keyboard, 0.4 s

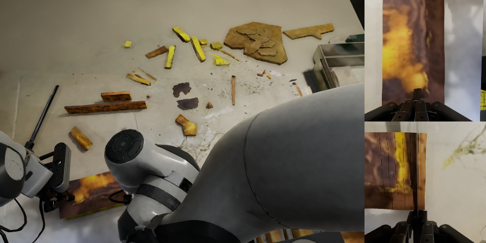R -86 726 90, 3 99 -13, 96 0 28, 17. L -327 714 99, 23 95 -20, 24 -25 -94, 0. Camera 772, 0 90 43, 100 0 0

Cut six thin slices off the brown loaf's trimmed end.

R> x17 L> x1
